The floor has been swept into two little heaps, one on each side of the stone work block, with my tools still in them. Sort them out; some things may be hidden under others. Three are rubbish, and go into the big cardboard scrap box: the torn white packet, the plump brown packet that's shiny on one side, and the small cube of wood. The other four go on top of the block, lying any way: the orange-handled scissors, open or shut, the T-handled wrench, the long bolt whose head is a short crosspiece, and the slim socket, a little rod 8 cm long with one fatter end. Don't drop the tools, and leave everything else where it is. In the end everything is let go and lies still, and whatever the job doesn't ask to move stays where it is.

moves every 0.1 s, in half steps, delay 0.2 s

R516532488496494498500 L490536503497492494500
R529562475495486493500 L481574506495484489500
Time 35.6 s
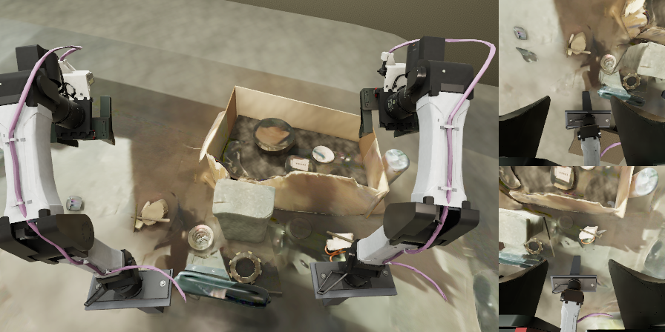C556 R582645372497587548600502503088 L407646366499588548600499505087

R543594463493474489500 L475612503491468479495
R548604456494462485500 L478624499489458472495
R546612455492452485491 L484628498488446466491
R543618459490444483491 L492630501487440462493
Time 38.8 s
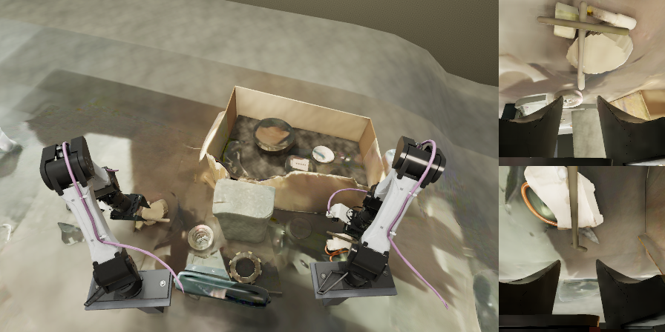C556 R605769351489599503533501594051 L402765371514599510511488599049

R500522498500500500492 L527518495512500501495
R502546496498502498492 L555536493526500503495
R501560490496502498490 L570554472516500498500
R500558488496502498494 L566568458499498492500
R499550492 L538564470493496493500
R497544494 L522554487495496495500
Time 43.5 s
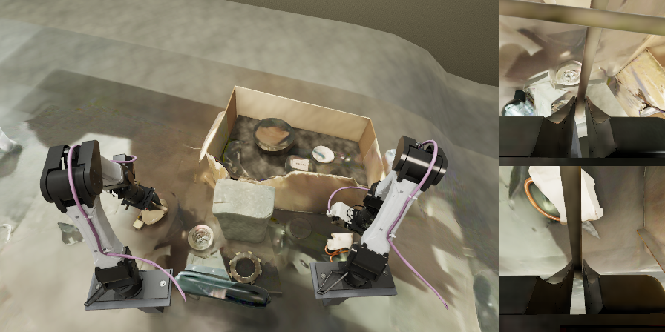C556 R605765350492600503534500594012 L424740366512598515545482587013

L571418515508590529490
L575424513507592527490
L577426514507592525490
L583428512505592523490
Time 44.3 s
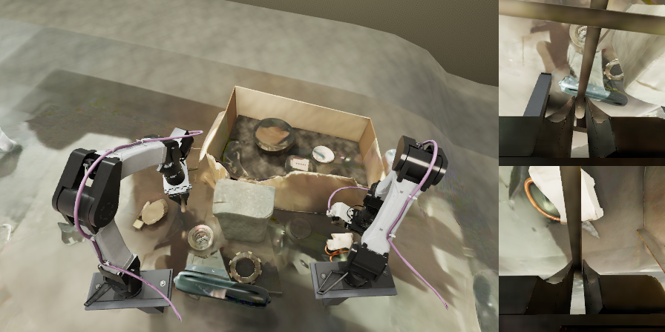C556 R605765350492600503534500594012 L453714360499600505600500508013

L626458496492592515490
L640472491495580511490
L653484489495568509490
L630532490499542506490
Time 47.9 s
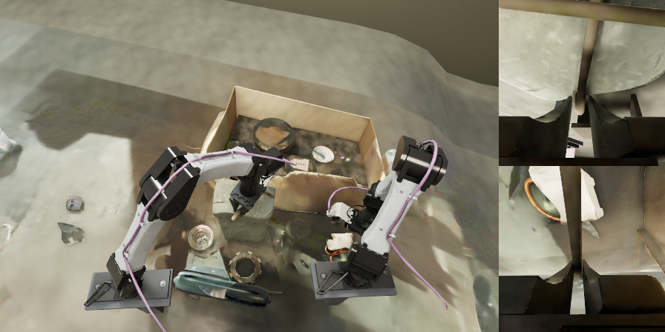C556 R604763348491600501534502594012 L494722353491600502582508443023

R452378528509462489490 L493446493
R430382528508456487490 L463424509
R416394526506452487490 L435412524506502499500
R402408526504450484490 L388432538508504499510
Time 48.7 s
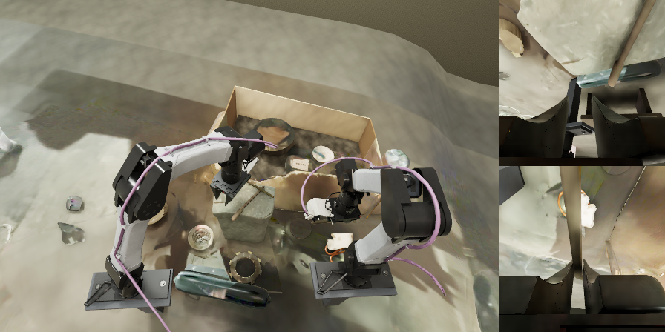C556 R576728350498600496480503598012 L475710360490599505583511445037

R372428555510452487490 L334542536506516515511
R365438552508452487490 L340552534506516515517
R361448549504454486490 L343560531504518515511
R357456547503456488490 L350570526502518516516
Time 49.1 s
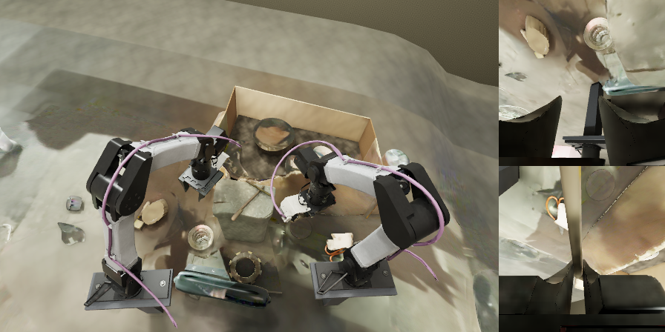C556 R553716355504600497449504586012 L451720369485598511581518445058

R355460548503456490490 L354580522502518516511
R351466546503458490490 L365598513498516516516
R345470547503460492490 L371618500490516517511
R341484545503468494490 L384634490486514516509
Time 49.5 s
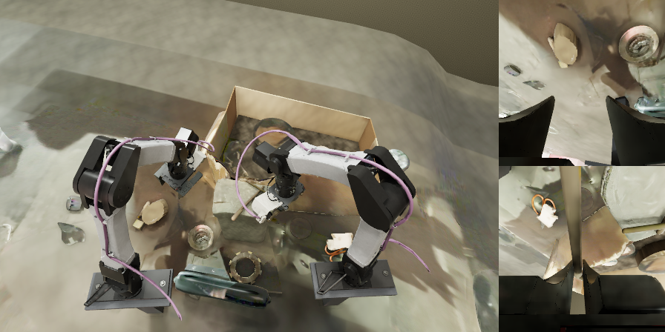C556 R530709360510599496429510570012 L431731380482596522578528445078

R341492545504476497490 L397640487486514512500
R358524539504486499490 L418646482485512510500
R375548533506492499490 L433650475483510506500
R425564521 L455628474485508504500
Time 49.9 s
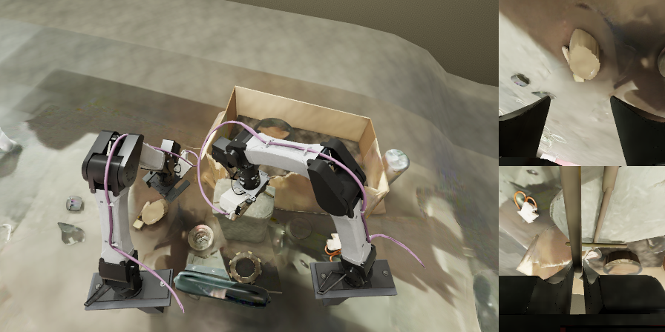C556 R505707365512599497419512558012 L415753385477594524575533442087

R462568513 L469600486490506503500
R482544512 L482550498496504500500
R491528509 L486520498
R498522504 L487506494
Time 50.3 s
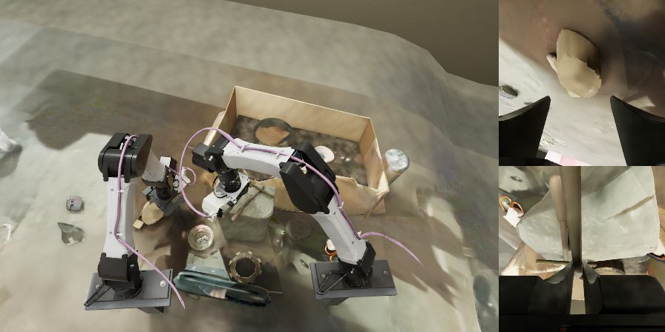C556 R496715367512599498418511557012 L411772383476595519573531438087

R500522502503502494490 L487504492
R500522504 L489506491
R500522502503502494490 L489506489
R500520502 L491506489
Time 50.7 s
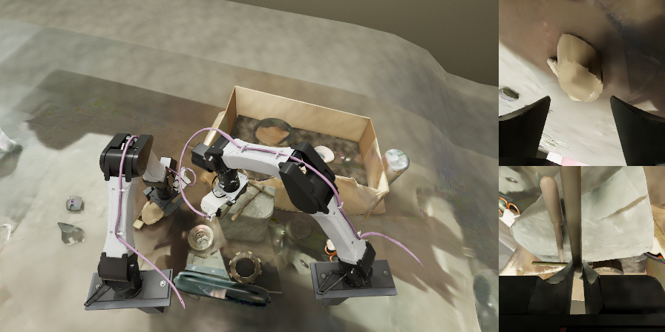C556 R496716367512599498419511557012 L410772383476595520572531438087

R498512502 L498506488
R496504501 L501506488
R496498501 L501506488
R496498501 L501506488
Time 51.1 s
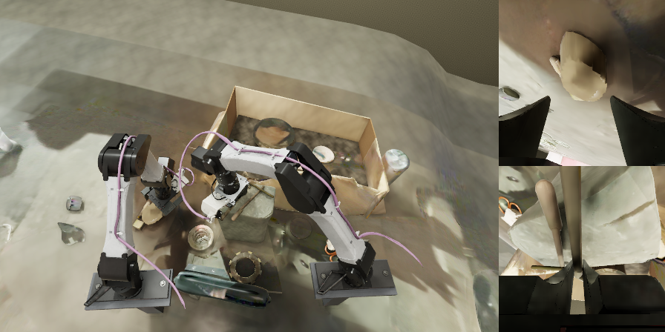C556 R496718367515599498419513558012 L409772383476595520572531438087

R496498501 L501504488
L501502490
L500502496
hold
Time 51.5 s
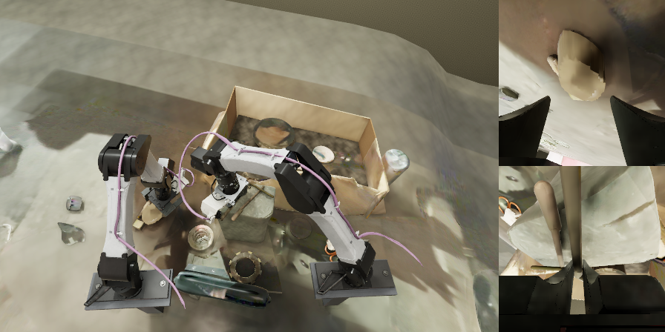C556 R496718367515599499419513558012 L409773382476595518572530438087

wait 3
R496506501500498502490 L493520505500506500500
R496516501500494502490 L489540509500512500500
R496524500498492500490 L484552512498512502500
R503532492497492496490 L485550520500512502500
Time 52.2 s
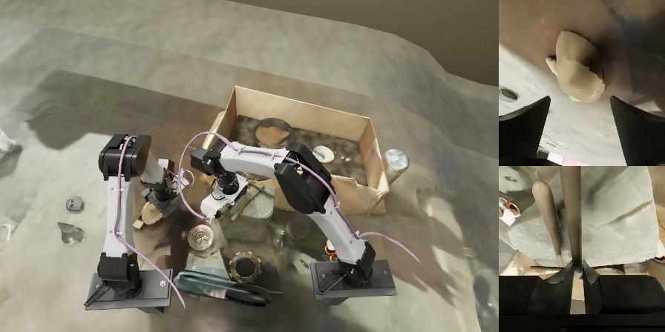C556 R495719368513599500419511558012 L408776382477595519571530437087

R509528491495492495490 L489540537504510500500
R511520491497494496490 L489534539506506501500
R515512492497496496514 L492524533506504501500
R513508492497496496510 L494522530504504499500
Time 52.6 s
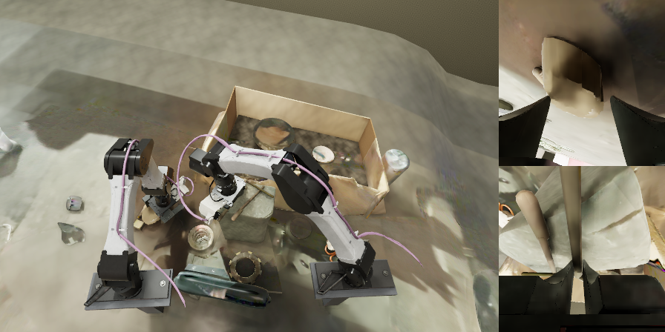C556 R493721368512599500418510556012 L406785381477596517569529433087

R515506492497496496507 L494518530504504499500
R515506492497496496500 L494514530506502499500
R511480491497496496500 L494516530506502499460
R509452491497496496500 L495516528504502499460
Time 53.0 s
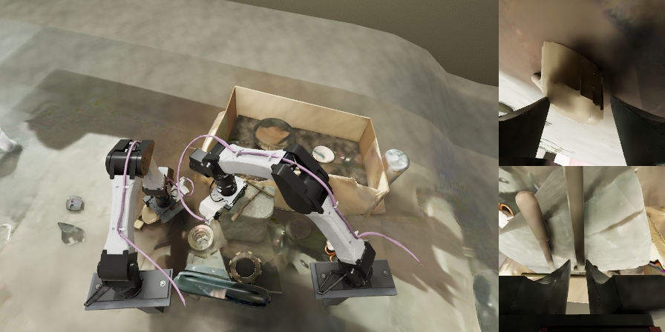C556 R493721368512599500418510556021 L405786382476596517568529433086

R522414489500502498500 L504518519503504494460
R529384492507508505500 L504516519503504492460
R569388482513518510506 L504514519503504492460
R604402477518526514506 L504514519503504492460
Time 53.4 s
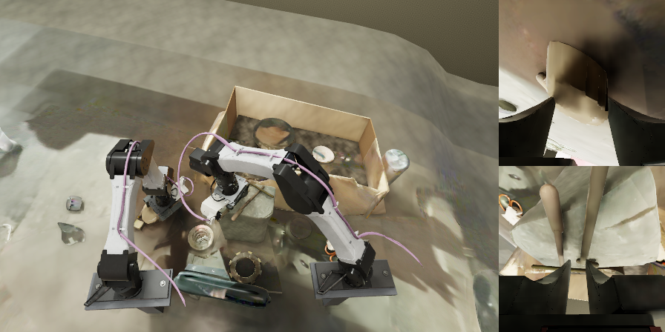C556 R497715366518598497419516556021 L404786383474595518568531433071

R641448465517532510513 L504488517503504492490
R658488465515538506509 L506462513503504492490
R666516464516544504514 L506428515503504492490
R664528462515546506510 L506400515503502492460
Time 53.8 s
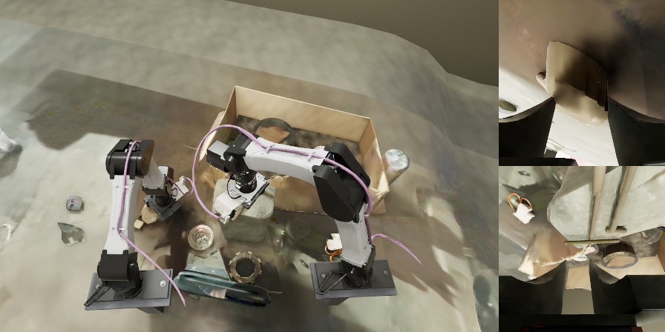C556 R514704360509599506426503567035 L404785383474595518568531433061

R660536462515548508514 L508398515505502493460
R656542461515548510509 L510400519507502495470
R652556463515548510514 L505426525508502499476
R648564460515546510510 L502448529510502499476
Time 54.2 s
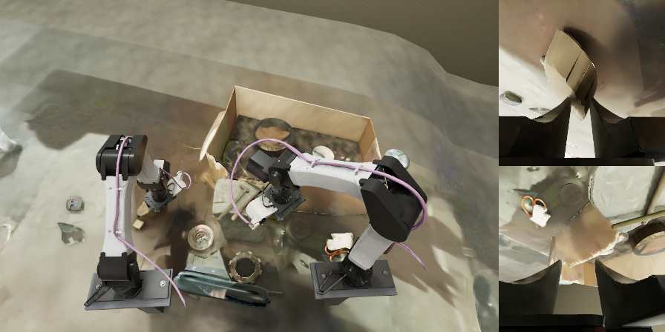C556 R538710355505599514443492582052 L405772382478596516568527432025

R644574460513544510514 L501466520508502501476
R640582459511542509510 L500472516
R632592460509538509514 L500470518506502501490
R622602459505530511509 L501470522506502501490
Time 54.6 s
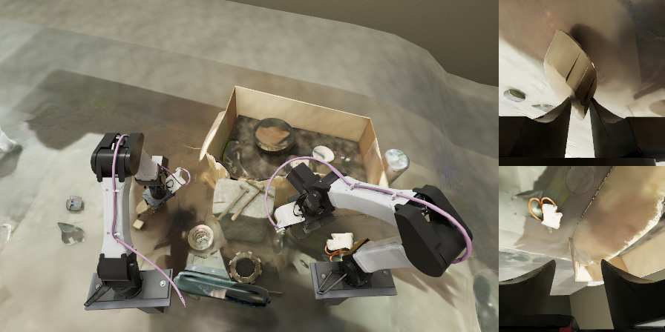C556 R561721351501597524469477592071 L405770382478596517568528432025

R608612459501522510512 L501472520506500501490
R594622455499516512508 L500482516
R575636451491506511505 L501492508
R557646447487498510500 L501498504
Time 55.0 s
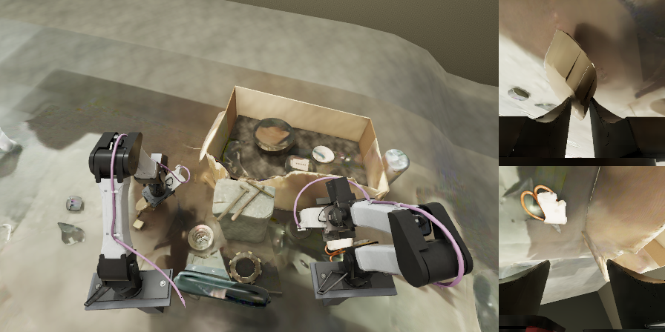C556 R582737352504593536494464593086 L405766384478596519568529433025

R530650451483490510500
R510650453481488510500 L501498504
R495620473487486510500 L501498504
R495592495495490507500 L501498504
